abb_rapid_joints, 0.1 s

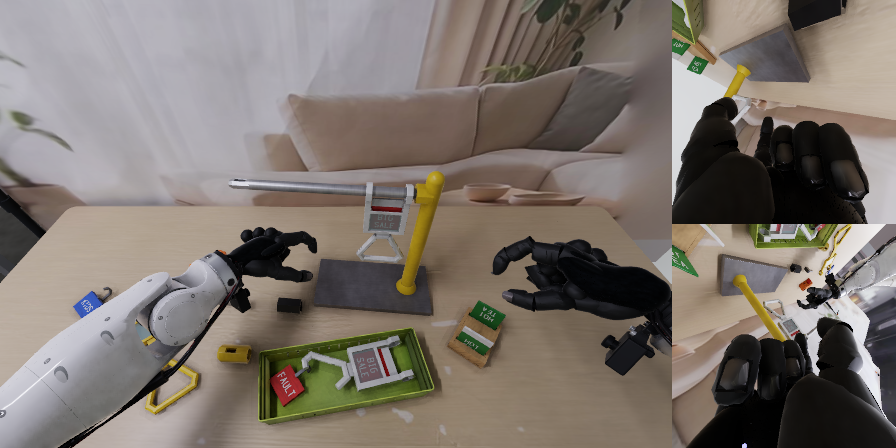R joints -126 -27 105 -111 4 -25 4, 395 -232 270, -1 97 -26, -100 -1 0, 25, tips -12 -134 200, 8 -165 202, -4 -123 119, -5 -129 104, 21 -117 96. L joints 65 -56 -44 -78 28 -11 1, 527 51 136, -9 -89 -44, 99 -10 1, 47, tips -27 129 205, -4 181 199, -4 127 108, 4 136 94, 15 128 80. Camera 162 -9 622, 70 1 -72, 0 -100 -1
T_ROB_R: MoveAbsJ [-125.6,-27.5,104.9,-110.7,3.7,-25.0,3.5], vmax, fine, tool0;
T_ROB_R: g_MoveTo 24.7;
T_ROB_R: Set_thumb [-11.6,-133.6,200.3];
T_ROB_R: Set_index [8.0,-165.0,201.8];
T_ROB_R: Set_middle [-3.7,-123.1,119.4];
T_ROB_R: Set_ring [-4.7,-128.8,103.8];
T_ROB_R: Set_little [20.6,-117.4,96.4];
T_ROB_L: MoveAbsJ [64.9,-56.5,-44.0,-77.7,28.2,-10.6,0.9], vmax, fine, tool0;
T_ROB_L: g_MoveTo 46.5;
T_ROB_L: Set_thumb [-26.9,129.3,205.5];
T_ROB_L: Set_index [-4.0,180.6,198.6];
T_ROB_L: Set_middle [-4.0,127.4,107.6];
T_ROB_L: Set_ring [4.4,136.1,94.0];
T_ROB_L: Set_little [14.8,127.9,80.1];

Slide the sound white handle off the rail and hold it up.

T_ROB_R: g_MoveTo 23.9;
T_ROB_R: Set_thumb [-11.9,-133.1,200.6];
T_ROB_R: Set_index [7.8,-165.4,202.0];
T_ROB_L: MoveAbsJ [63.8,-62.6,-47.4,-70.3,18.5,-18.9,3.0], vmax, fine, tool0;
T_ROB_L: g_MoveTo 45.4;
T_ROB_L: Set_thumb [-27.2,129.1,205.5];
T_ROB_L: Set_index [-3.9,180.5,198.6];
